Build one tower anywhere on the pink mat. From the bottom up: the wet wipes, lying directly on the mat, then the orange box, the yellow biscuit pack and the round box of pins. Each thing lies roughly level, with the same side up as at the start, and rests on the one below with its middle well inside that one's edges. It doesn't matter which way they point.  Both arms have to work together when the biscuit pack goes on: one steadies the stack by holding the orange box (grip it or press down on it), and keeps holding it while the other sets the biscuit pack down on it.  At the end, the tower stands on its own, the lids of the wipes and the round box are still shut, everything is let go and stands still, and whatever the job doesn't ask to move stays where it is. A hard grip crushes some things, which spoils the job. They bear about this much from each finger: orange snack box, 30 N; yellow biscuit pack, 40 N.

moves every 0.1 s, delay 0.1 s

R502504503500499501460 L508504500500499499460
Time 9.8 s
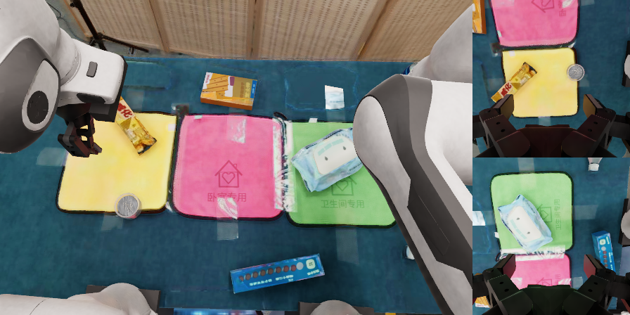C570 R560643303499600500490499400085e552558186 L438641314499600503489503401085e427559194

R505508506500497501460 L516509500500497498460
R508514510499496502460 L527515500500496497460
R508515512499496503467 L531518500501495497468
R507512511500496502476 L527515500501495498476
R507512511500496502485 L527515500500495498486
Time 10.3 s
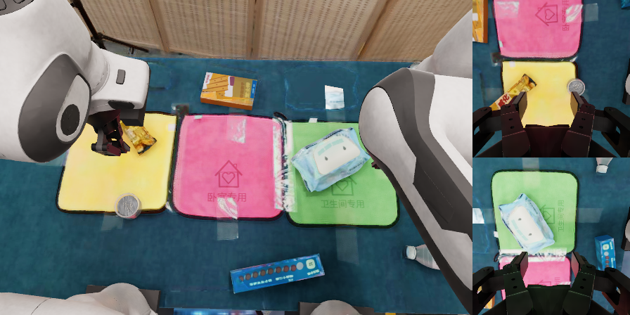C570 R563648307496600499496498400051e553556192 L448647314503600504496504400050e427558196

R507514512499495503494 L529515500500495497495
R509517514499494503500 L533518501501495496500
R510517515500494503500 L532519500501494497500
R508516514500495503500 L531518500500494497500
R509516513499495504500 L532517500500495497500
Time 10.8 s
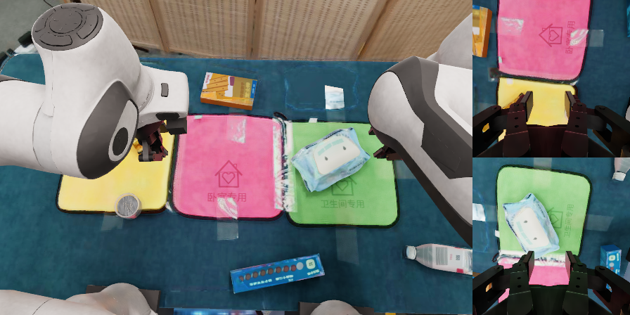C570 R568656313492600497506498400040e556553203 L463655313507600505506504400040e428557200

R510517515499494504500 L532517500501495496500
R509517515500494503500 L532518499501495497500
R508517514500495503500 L531518500500495497500
R508516514499495503500 L532517501500494497500
R510516515499495503500 L532517501500494496500
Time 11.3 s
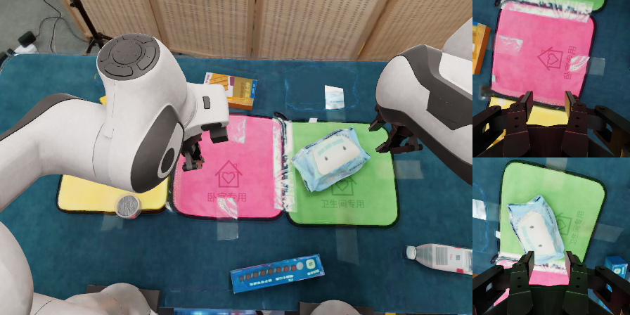C570 R573665319487599495516497401040e558551216 L479664312512599506515504401040e430554208

R509516515499495503500 L532517499501495497500
R508517514500494504500 L533517500501495497500
R509517514500494504500 L532517501501494497500
R510517514500495503500 L532517501500494496500
R509517514499495503500 L532518500500495496500
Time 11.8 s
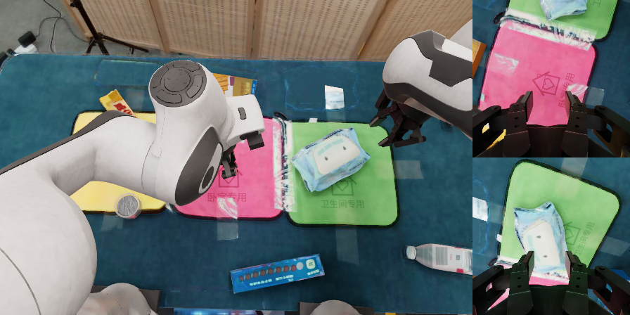C570 R578674326482598493526498404040e560552231 L496673312517598508526504403040e435552219

R508516515499494503500 L532517500500495497500
R510516515499494503500 L532517500500495497500
R510516514499495503500 L532517500501495497500
R510517513499495504500 L532518500501494497500
R509517513500495504500 L532518500500494497500
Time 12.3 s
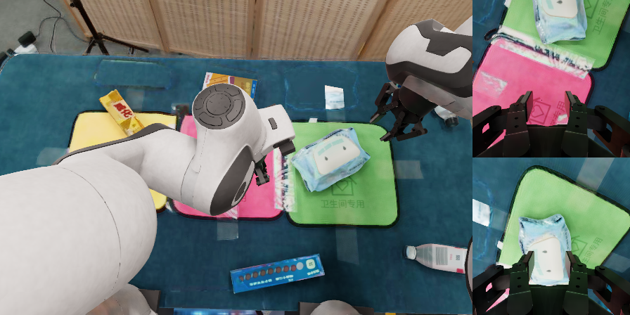C570 R583683332478597489536498407040e561555246 L512682311522597511535502406040e441552233

R509515513500495503500 L530516501500495497500
R507512511500496502500 L525514502500496497500
R505509509499497502500 L521511501501496498500
R504508507499497502500 L517509501501497499500
R503506505 L513506501500498499500
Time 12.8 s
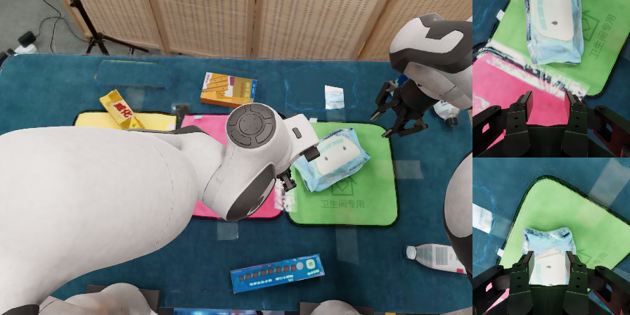C570 R587690337475596487543499410040e563560256 L525689310526596513543501410040e447554247

R502504505500499501500 L510506501
R502503504 L508505501500498499500
R502504504500499501500 L508505500
R502505503500498501500 L507504500
R501504503 L507504501500499499500
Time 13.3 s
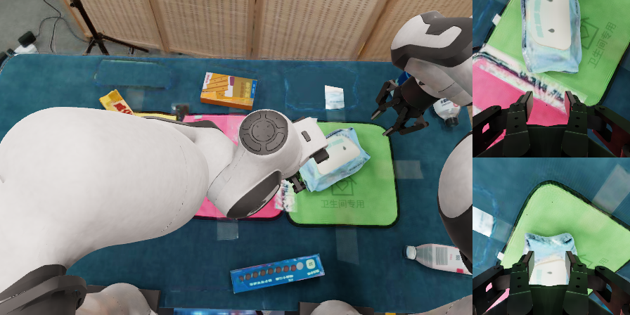C570 R588692339474596486545499411040e563562260 L530692310526595514545500411040e449556252

R502503503500499501500 L508504500
R502503503 L507505499500499499500
R501503502 L504502500
R500501502 L502500502
hold
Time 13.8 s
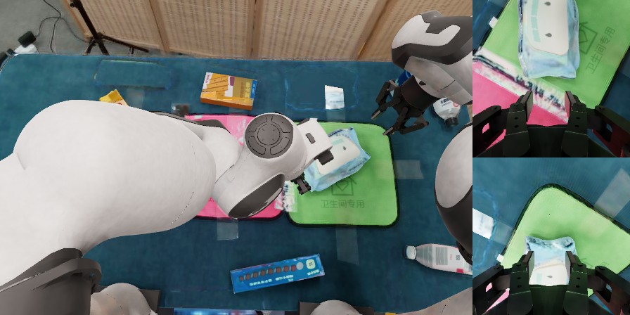C570 R589693340473595486547500412040e564563262 L532693310527595514546500411040e451557254

hold
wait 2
R500511500 L501512500
R500523501499499501500 L502523500
R500534501 L503533500500499500500
R500536503 L503534502
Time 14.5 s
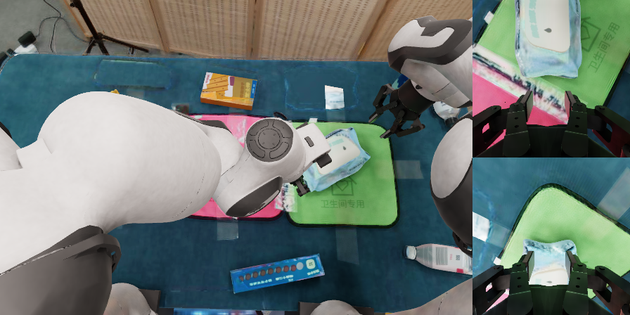C570 R589699340473595485547499412040e565565265 L532699310527595514547500412040e454560258

R500531503 L504531502
R501529502501499500500 L504530502501499499500
R501522501 L502522501
R500515501 L501514501
R498506500 L502505502
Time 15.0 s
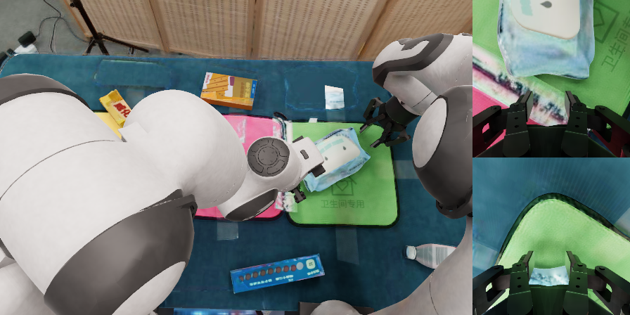C570 R589714340473595484548500412040e566572274 L534714310527595515548500412040e465568266

R497503500 L504503504
R492502495 L510502505
R487502492 L513501508
R485500491 L515500509
R485499491 L514500508
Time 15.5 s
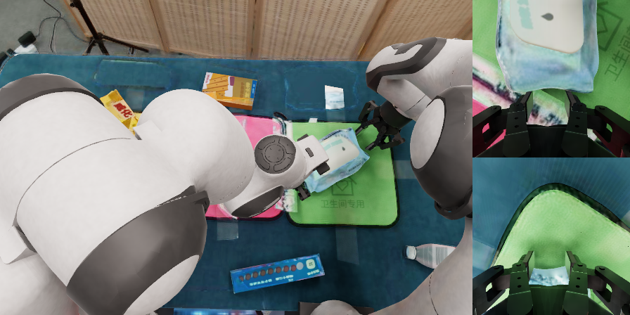C570 R586716339473595485548500412040e566572274 L537716312527595514548500412040e467570267

R487498491 L513497508
R488497492 L511495507
R488492492 L510488506
R488486492 L510482506
R489477491498499502500 L510472506
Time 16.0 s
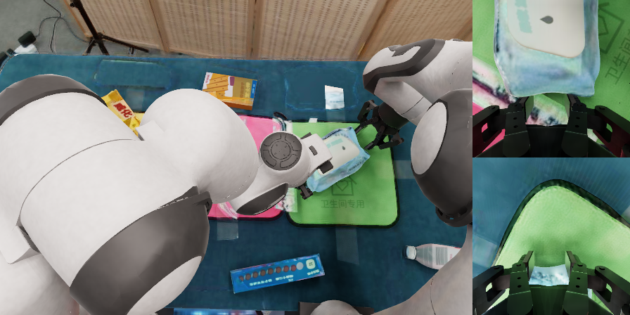C570 R585714339474596487547501412040e565570272 L538715312525596514548500412040e467570267

R489473490497499501500 L509468506
R488483490497499501500 L509478506
R488495490497499502500 L508489506
R489504490497499502500 L509497506
R489502491498499502500 L510495508
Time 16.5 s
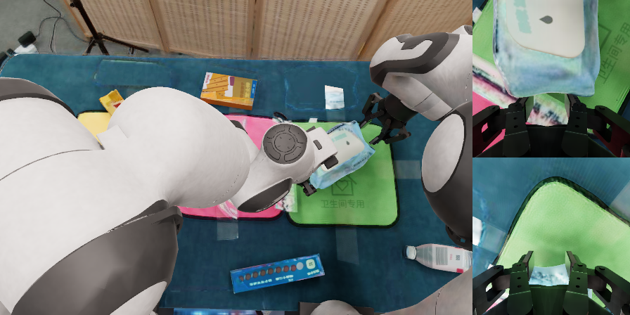C570 R585706339475596487548500412040e564566267 L538708312525596513548500412040e462565263

R489499493 L510493509502500497500
R489500492 L509493508502500497500
R489501491498499502500 L509493507
R489501492498499502500 L509493508
R489500492498499502500 L510493508
R489500492498499502500 L510493508
R480500491498501502500 L499493510501501498500
R471500489498504502500 L488493512501504498500
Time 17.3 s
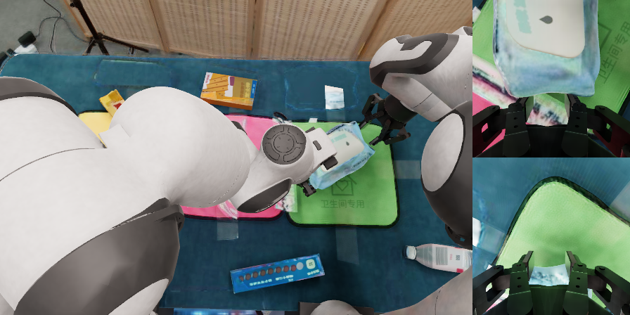C570 R585706339475596487547501412040e564566266 L537708312525596513547500412040e461565264

R461500488498506502500 L476492513501506497500
R458500487498506502500 L474492513502506497500
R461500487498505502500 L478492512502506497500
R462501487498505502500 L479492511502506497500
R460500487498506502500 L478492512501507497500
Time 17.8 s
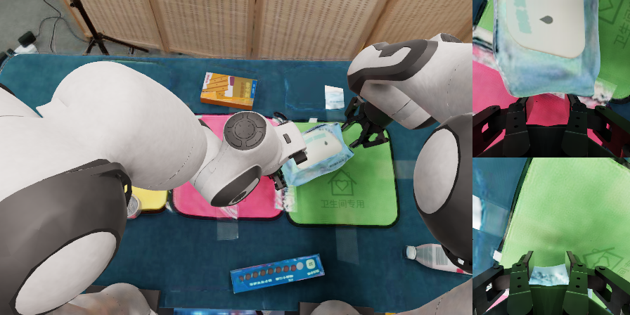C570 R571706337473596490537500407040e560564264 L521708316526596510537500407040e451563268

R457500488499506502500 L475492513502507497500
R470500490499503501500 L490493510502504497500
R471500489498503501500 L492493509502504497500
R466500488498505502500 L488492509501506497500
R455500488499506502500 L474493513501507497500
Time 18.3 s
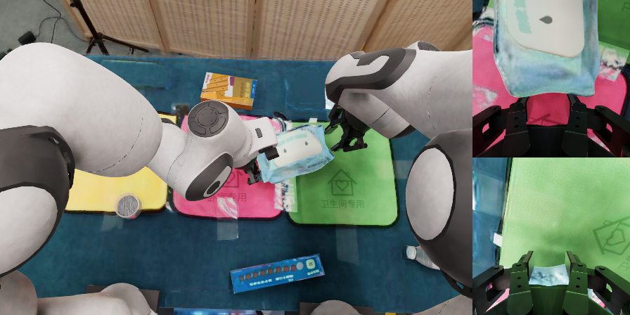C570 R560706335472596492527500404040e557562261 L508707319528596507527499404040e438562271

R452500488499506501500 L472495513501507497500
R457500487498506501500 L479494510501507497500
R459499488499506502500 L481493511502507498500
R456499489499507502500 L479493512502508498500
R455500488499507501500 L478495510501508498500
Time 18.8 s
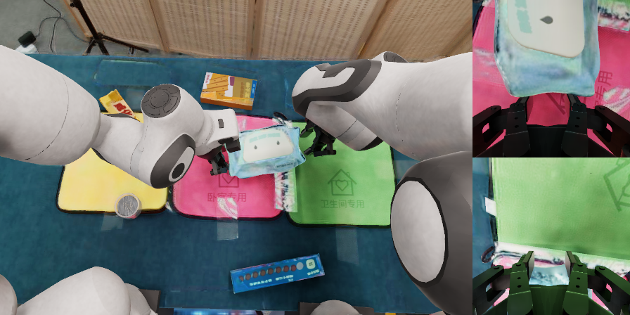C570 R542707333471596497513501401040e552560258 L488707324528596504514499401040e422562271

R455500489499506501500 L479494510501507497500
R457501490499505501500 L481497510501507497500
R461504490499505502500 L486499508501506497500
R465505492499504501500 L490500507501505497500
R469504493500503501500 L494499507501504498500
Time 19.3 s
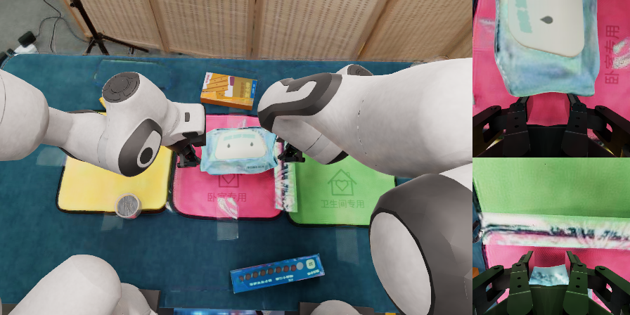C570 R527708330470595500501500400040e548560257 L472708327529596500502499400040e410564269

R477501494 L503498505501503498500
R483504495 L509502503
R486507496499500502500 L511505502
R484509497 L510507503
R484506498 L510505504501501498500
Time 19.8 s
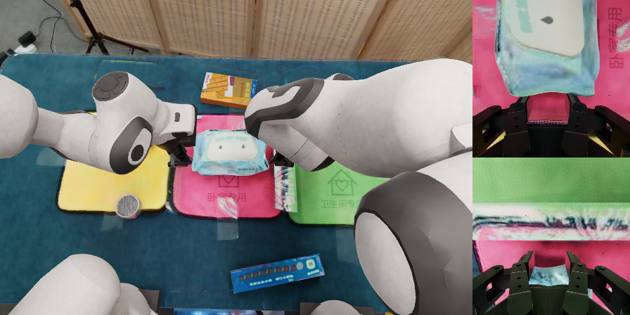C570 R522712329471596501497501400040e545561259 L468711328529596499499499400040e407565270

R485504497 L511504503
R485504497 L511504503
R484505497 L510504503
R484504498 L510503503
R486501497 L511500503
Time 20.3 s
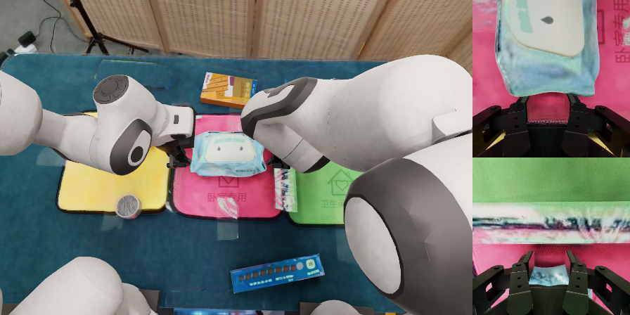C570 R521715329471596502497501400040e545563262 L466714329529596499498499400040e407567273

R487499497 L513498503
R487498497 L513497502
R487498497 L513497502
R487498497 L513497502
R487498497 L513497502
R487498497 L513497502
R487498497 L513497502
R496498497499499502490 L502497502501501498490
R506498497499499502490 L492497502501501498490
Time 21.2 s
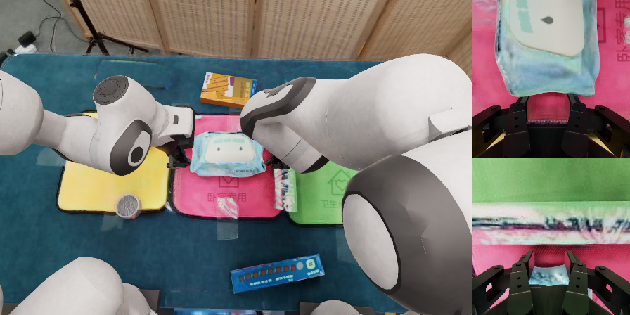C570 R521716329470596502497501400039e545563262 L466715329529596499498499400039e406567273

R511489497499499501493 L487485501500500499493
R515480498 L486474499
R510465501 L492460507500501503500
R504456504499501499500 L498455514500502504500
R497467516499502498500 L506469525500503503500
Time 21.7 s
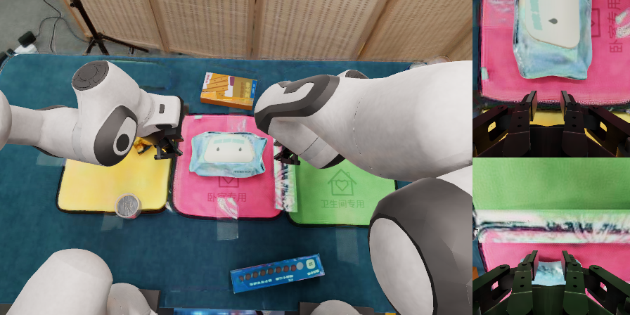C570 R526706329469595501497500400030e548560256 L461703332529596500497500400030e403563264

R495483524499503497500 L506486531500503502500
R495497529499503497500 L506499532499502500500
R495499531499503497500 L506500532499503501500
R493497531500503498500 L505500535500503502500
R493500530500502498500 L506501535500503502500
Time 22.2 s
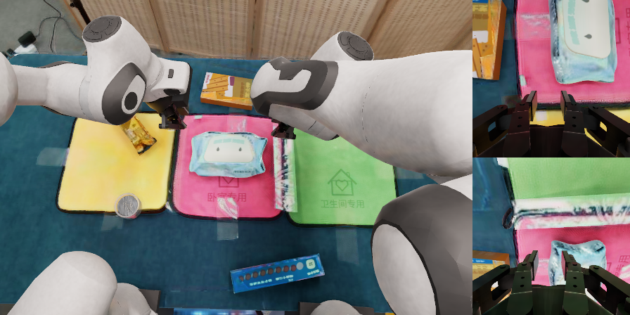C570 R523697343473596502492500400030e547559256 L464697348525597498492500400030e406564268

R493502530499503497500 L507502534500503501500
R494501532499503497500 L505502535500503501500
R493499532500503498500 L506502535500503501500
R493501530500503498500 L507501534499503502500
R495501526499502498500 L506500531
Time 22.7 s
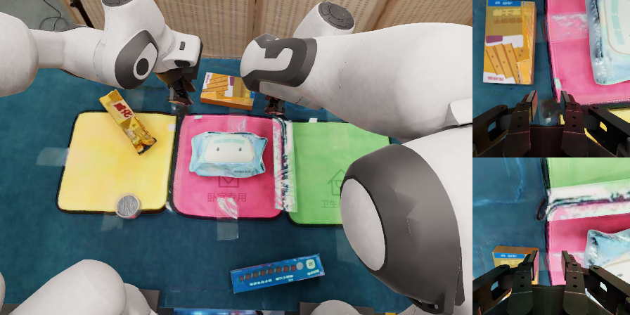C570 R520698359476597503486500401030e545565265 L468698366523597497486501401030e407572280

R495500523499502498500 L504500527500502501500
R496500519 L503501521
R499500511500501498500 L502501512
R498501508 L503499510500502501500
R499500508500501498500 L502499509
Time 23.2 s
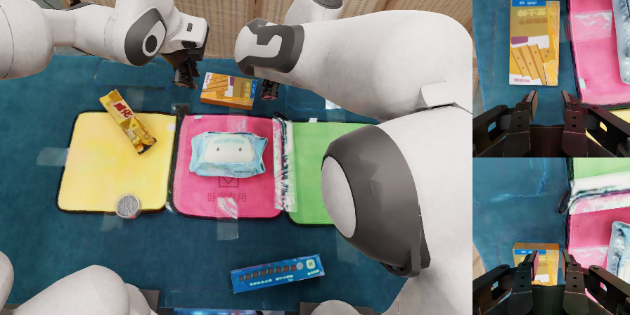C570 R518698368478597503484500401030e543570271 L470698376521598497484500401030e409578288

R498500510 L503499511
R499500508 L502501509
R499500506500501499500 L501500508
R500500506 L502499507500501500500
R499500507 L502499508
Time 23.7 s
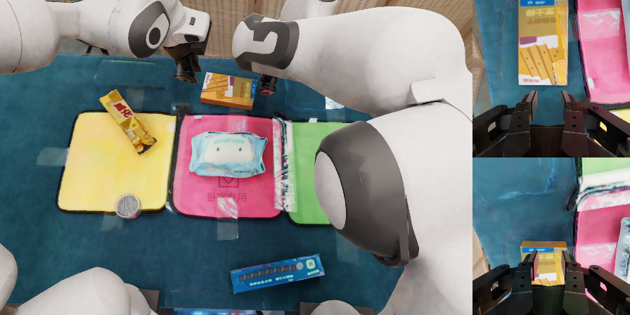C570 R517698372479598504482500402030e542571273 L471698381521598496483500402030e410581290

R499501506 L502500507
R500501503 L501500504
hold
hold
hold
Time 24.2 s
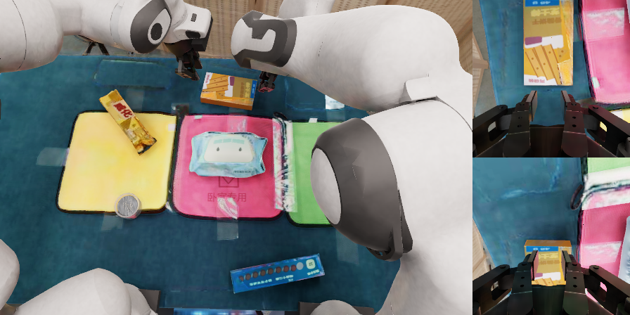C570 R516698374479598504482500402030e541573274 L471698383521598496482500402030e410582292

R500508501 L498507500
R500517501 L496515501
R500527503 L495527502
R499530504 L496531503500499500500
R499526504 L498528503
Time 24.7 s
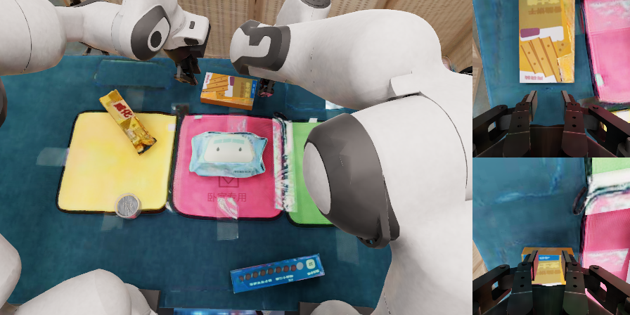C570 R517706374480598503482500402030e540576277 L469706383520598496482499402030e410585294

R500523503500499501500 L500523503
R499517502 L501517502
R499514502 L500514502
R497508501 L502508501
R495504501 L504504501
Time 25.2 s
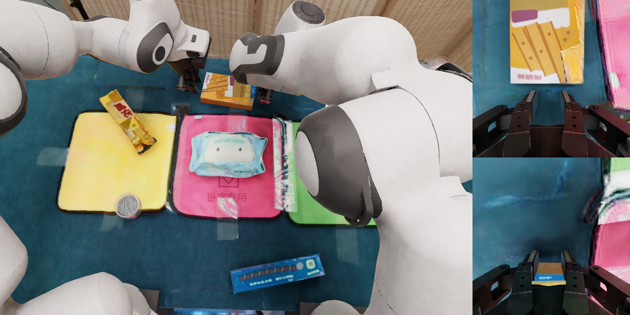C570 R517716375480598503483499402030e540582282 L469716383520598496483499402030e411591298

R491501502 L508501500
R489501503 L510501500
R490501502 L510501500
R491501501 L509500500
R492499501 L508499499
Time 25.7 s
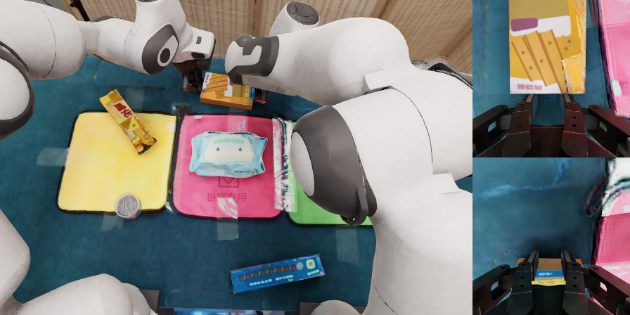C570 R514716376480598503482499402030e539583283 L472717383520598496483499402030e412591298

R492498500 L508497499
R492491500 L508491499
R492485500 L508484499
R493470499 L508470498
R493461498 L509461497
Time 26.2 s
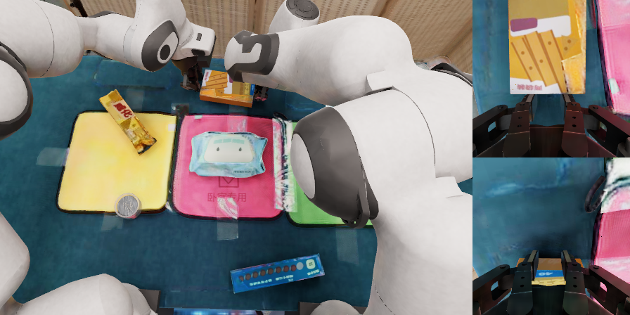C570 R514712377480598503482500402030e539581282 L471712383519598496483500401030e413589297

R493473497 L509473497
R493492497 L508491497
R493507498 L509505498
R492504500 L508503500
R492497501 L508497500
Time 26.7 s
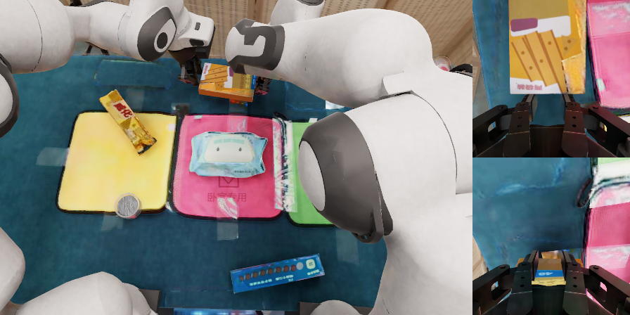C570 R514705376480598503482499402030e539577278 L471705383519598496483499401030e413584294

R492497500 L508497499
R493499499 L509499499
R493499499 L509499499
R493490489 L509490488
R493482478 L509482478
R492478468 L508478467
